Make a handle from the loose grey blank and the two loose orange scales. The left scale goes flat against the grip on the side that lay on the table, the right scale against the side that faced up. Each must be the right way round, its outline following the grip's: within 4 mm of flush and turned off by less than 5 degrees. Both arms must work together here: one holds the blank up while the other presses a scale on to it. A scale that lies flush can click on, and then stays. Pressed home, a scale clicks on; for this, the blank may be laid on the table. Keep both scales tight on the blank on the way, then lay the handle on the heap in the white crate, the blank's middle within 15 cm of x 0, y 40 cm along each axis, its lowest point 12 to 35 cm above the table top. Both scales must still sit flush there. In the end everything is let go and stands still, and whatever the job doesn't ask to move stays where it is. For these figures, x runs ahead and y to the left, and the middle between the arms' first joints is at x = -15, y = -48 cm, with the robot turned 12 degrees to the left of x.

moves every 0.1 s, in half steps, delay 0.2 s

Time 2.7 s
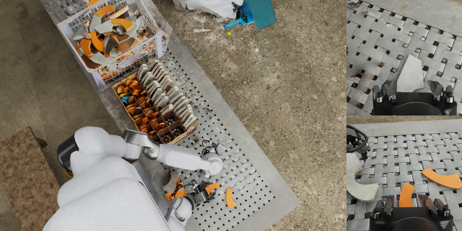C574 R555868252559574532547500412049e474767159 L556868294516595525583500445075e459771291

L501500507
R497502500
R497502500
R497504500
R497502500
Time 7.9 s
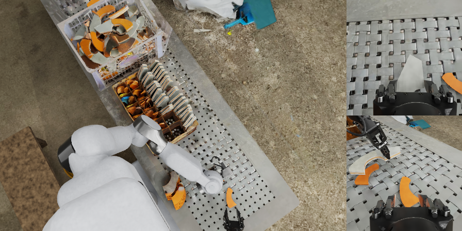C574 R575859228505565576600501493048e528742130 L562859267528595515550499414056e469764303

hold
R501506521
R501512541
R499520557500504500500
R501526558
R498528547
R503528531500502500500
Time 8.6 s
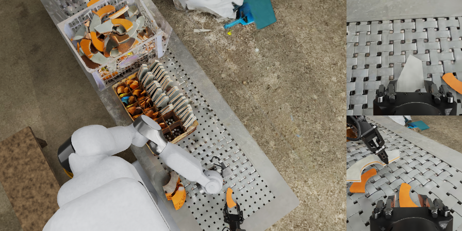C574 R576861237506564576600501491048e528746134 L562859267528595516550499414056e469764303

R503534509
R500536500
R500528494
R499520496
R497510497
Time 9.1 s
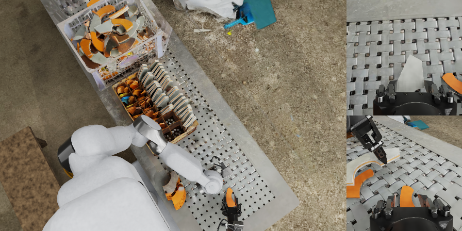C574 R576868243507564577599501490048e527752141 L562859267528595516550499414056e469764303

R497506497
R497504497
R497504497
R497504497
R496504499
R497504497
R497504497
R497504497500500500460
R497504497500500500460
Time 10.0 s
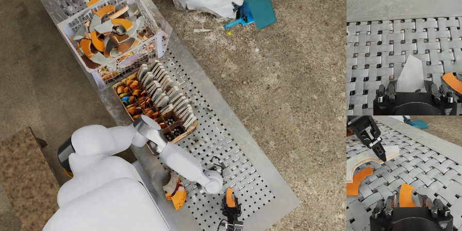C574 R576869242507564577599501490048e527753143 L562859267528595516550500414056e469764303

R496504499499500501461
R496504496497500500476
R496504496499500501476
R494504497500500500476
R496504496
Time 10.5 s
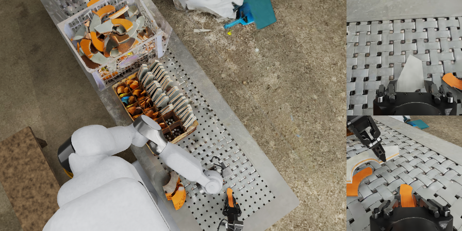C574 R576869243508564577599500490025e528753143 L562859267528595516550500414056e469764303

R497504497
R497504497
R497504497
R497504497
R497504497
R497504497
R497504497
R497490497 L499500499500502500490
R497478497 L497500497500504500490
R486450497500514500490
R480426503504528499490 L501498496
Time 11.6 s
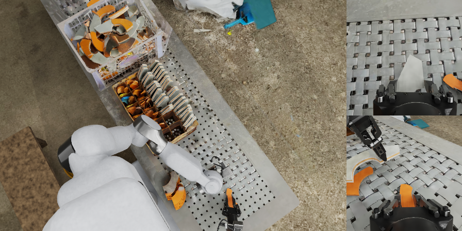C574 R575869242507565576600501490025e526752141 L562859267528595516550500413056e469764303

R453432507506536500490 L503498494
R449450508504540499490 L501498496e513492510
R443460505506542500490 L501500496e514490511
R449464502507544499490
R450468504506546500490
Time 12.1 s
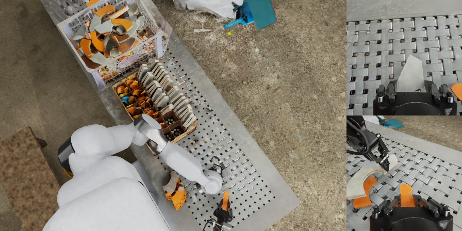C574 R568858238530565570592499461025e515747129 L562859267528595515549500413056e469763304

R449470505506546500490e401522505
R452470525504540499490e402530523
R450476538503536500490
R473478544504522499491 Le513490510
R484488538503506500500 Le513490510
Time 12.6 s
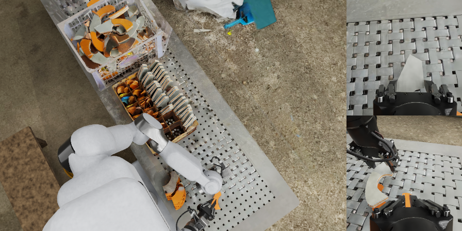C574 R554853239555564553570499429004e494751129 L562859267528595515549500413056e470763305

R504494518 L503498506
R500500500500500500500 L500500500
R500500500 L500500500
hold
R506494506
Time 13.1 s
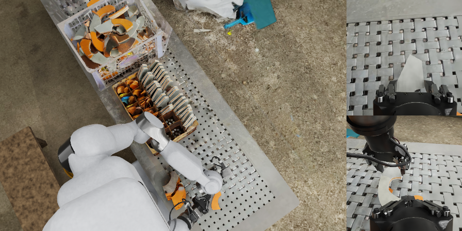C574 R550852245557564551566500425000e488755133 L562859267528595515549500413056e471762306

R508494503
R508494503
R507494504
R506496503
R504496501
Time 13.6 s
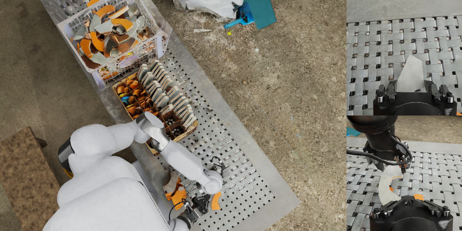C574 R550852245557564551566500425000e488755133 L562859267528595515549500413056e472761306

hold
hold
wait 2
R502504490500494500540
R506508480500486500540
R513518453500472500540
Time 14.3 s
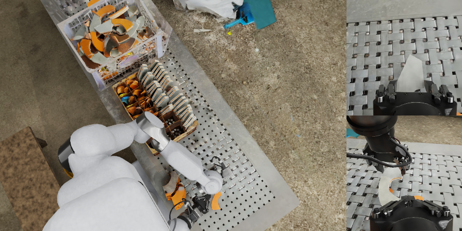C574 R550852245557564551567500425003e489754132 L562859267528595515549500413056e472761306

R518526432500460500523
R525532417497456497510
R525532420497456497500
R519526439496468499500
R512520458496480499500
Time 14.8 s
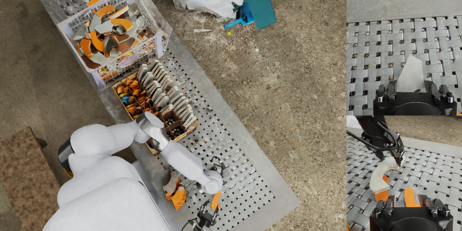C574 R553856233539562568586501449048e502744123 L562859267528595515549500413056e472761306

R497508486499490501500
R499508490
R499504499
hold
R496504499
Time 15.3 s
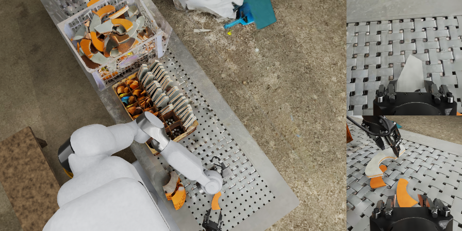C574 R556858226531563571592500460048e509740121 L562859267528595515549500413056e472761306

R496504499
R497502497
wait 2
R507512530500502500500
R512524561500506500500
R515528569500506500500
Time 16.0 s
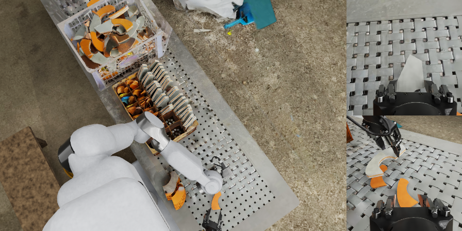C574 R556858226530564571592500461048e509740121 L562859267528595515549500413056e472761306

R515536555500506500500
R512536527
R504534507
R503526494
R501514499
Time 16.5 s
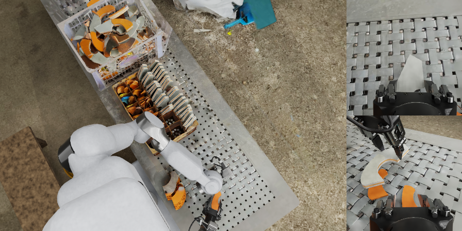C574 R558867239533564569590501456048e507752131 L562859267528595515549500413056e472761306

R500506500
R497506497
R497506497
R497506497
R496506496
R496506496
R496506496
R496506496
R496504496497498500460
R496504496497498500460
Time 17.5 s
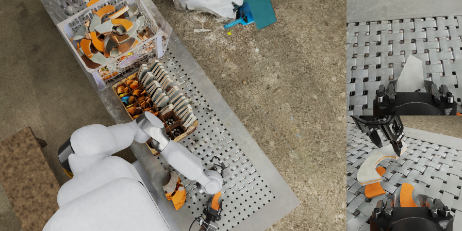C574 R559869239534563570590501456048e507753133 L562859267528595515549500413056e472761306

R494504497499500501462
R494506497499500501475
R494504497499500501475
R494504497499500501475
R494506497
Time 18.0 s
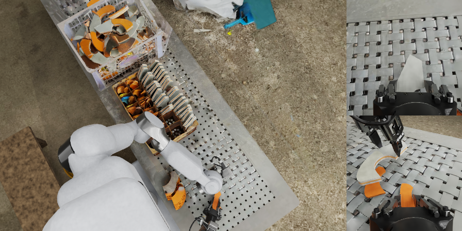C574 R559869239533563570590500457025e507753133 L562859267528595515549500413056e472761306

R494506497
R494504497
R494504497
R493494496
R492484494
R493456496
R497430500501504499490
R487424515503520497490
R471430531504536499490
R460448542506538500490
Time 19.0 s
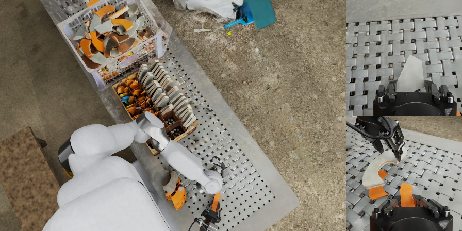C574 R558862237534565568590500456025e507749128 L562859267528595515549500413056e472761306

R468462539507536499490
R481476527504526499490
R489484517501516499490
R500490506500508497490
R499494504e484502504
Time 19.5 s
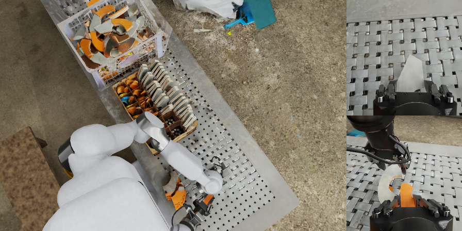C574 R550852244554563556571500430025e491752130 L562859267528595515549500413056e472761306

R503496500
R503496500
R506496500
R503496500
R503496500
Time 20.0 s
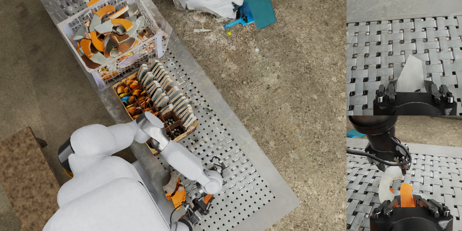C574 R550851244556563554570500428025e489754132 L562859267528595515549500413056e472761306

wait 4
R497498517
R495496532 L501500499
R488498556 L501500496
R481500566 L503500494
R487504561 L503498492
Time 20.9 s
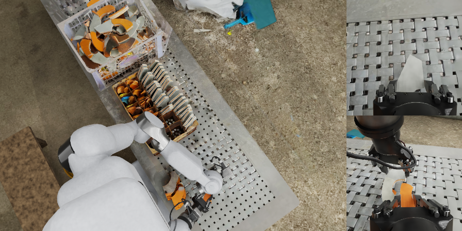C574 R549851249556563554570500428025e488755134 L562859267528595515549500413056e472761306

R501506550 L503498494
R511508531 L501498496
R508510523 Le513492504
R506516511 Le513492507
R501518507
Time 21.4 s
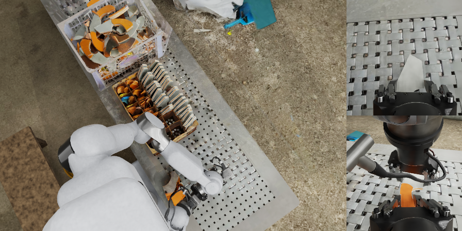C574 R548852261556562554570500428025e487761143 L562859266528595515549499413056e472761306

R500518503 L501502501
R499522501 L500506500
R500528500 L500516500
R499534499 L499524499
R497536497 L497528497
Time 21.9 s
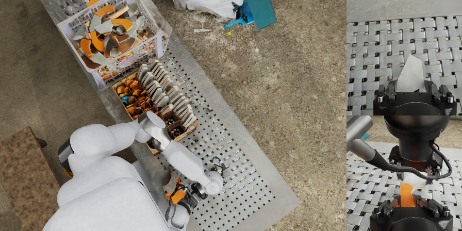C574 R549855262556562555570500428025e487763146 L563860266528595515549500413056e473761306

R497534497 L497530497
R500530497 L500524497
R499526499 L500520500
R497526494 L500514500
R494528491 L499510499
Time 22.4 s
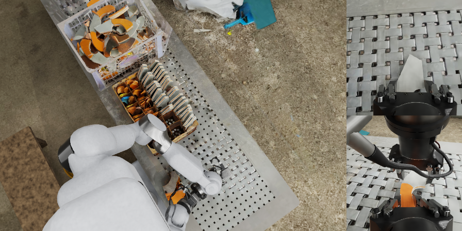C574 R549862262556562555570500428025e488764148 L563866266528595515549499413056e474761304

R494520491 L499506499
R496516490
R496514490
R496514490
R496514490
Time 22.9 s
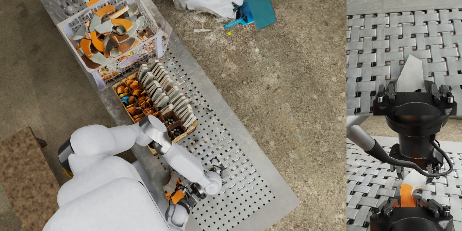C574 R549864262557561555570500428025e488765150 L563868266528595515549500413056e474761303

R494514491
R494514491
R496514490
R497510494497500503520
R499506496497500503520
R499504499497500503517
R501494504500500500506
R497482497503500500500
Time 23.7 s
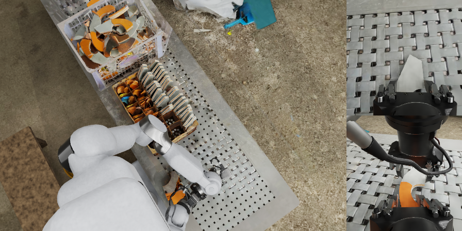C574 R549865261556563554570500428040e488765149 L563868266528595515549500413056e474761303

R493474487503500497500
R493464453 L497488506
R498452429 L496478513501500499490
R519456405 L493448532503498497490
R535466399 L492424547501496499490
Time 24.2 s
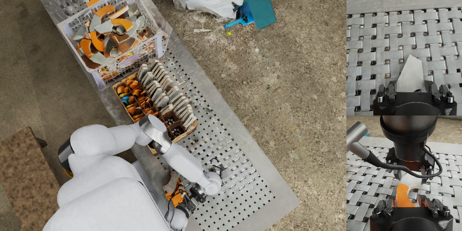C574 R548859255556562555570500429043e488761143 L562867266528595515549500413056e473761305

R539474397 L489392564501496496490
R535476404 L487372572501494496490
R522482434 L478364583501494496490
R515490458 L478362586501494493490
R503496486 L466370597503494494490
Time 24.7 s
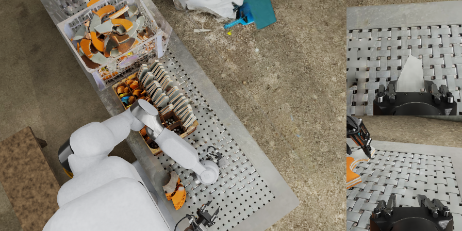C574 R555852232556561555570500429043e492748125 L556849278526595518552502414056e466757318

R501498496 L459378599501494496490
L454388610503494494490
L448396615504494493490
L435410622504492496490
L429418625504492496490e400400570
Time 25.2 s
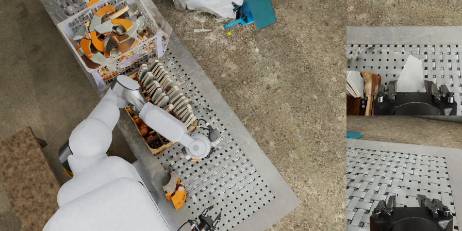C574 R557850227557561555570500429043e493744122 L545819301527594519556501417056e451746338

L425434629504492496490e390390560
L421442631506492494490
L414454632504492496490
L408464632504492499490
L404470633506490500490
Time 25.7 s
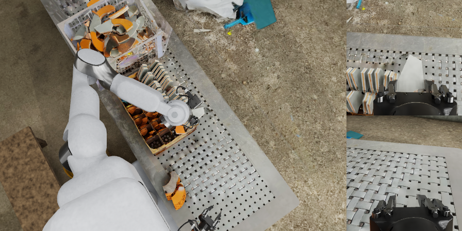C574 R557850227557561555570500428043e493744122 L524801335528593523561501421056e421719353

L405470632504490499490
L405470635506492497490
L402472640507490499490
L400474640507490501490
L400476640507490501490
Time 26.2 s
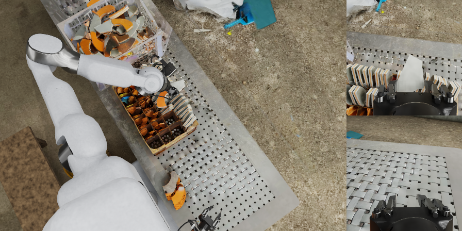C574 R557850227557561555570500428043e493744122 L501795365529592525566500425056e396693350

L397480638506490500490
L394484638506490500490
L388488640504488501490
L388492637504490501490e500454492
L388496637506490500490e510464499
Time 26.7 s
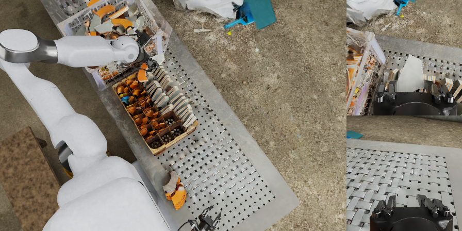C574 R557850227557561555570500428043e493744122 L480791394529591529570501429056e386676343

L385498637507490501490
L385502635507490501490
L385506635506490500490
L384514630504490501490
L381516630504490501490
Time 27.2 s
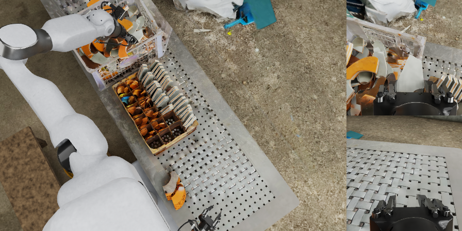C574 R557850227557561555570500428043e493744122 L452791428528590533575501434056e387673343

L384518628506490500490
L386518626506488500490
L401514608506490500490
L421504594506490497490
L447498566506492497490
